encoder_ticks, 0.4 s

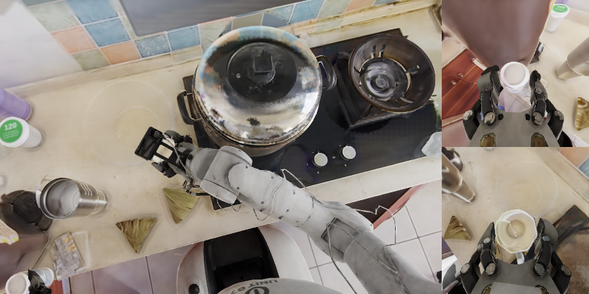R joints -54 -86 42 -98 -68 4 64, 446 134 136, 51 59 -63, 76 -65 1, 81. L joints 5 39 53 -137 -1 36 38, 202 522 140, 75 51 -42, 57 -82 0, 59. Camera 248 24 863, 23 -6 -97, -24 -97 0
1437,1065,2524,933,1269,2095,2776,81,2109,2495,2649,486,2042,2460,2478,59

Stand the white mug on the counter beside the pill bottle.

1521,947,2514,1147,1251,2102,2717,50,2109,2495,2649,486,2042,2460,2478,35
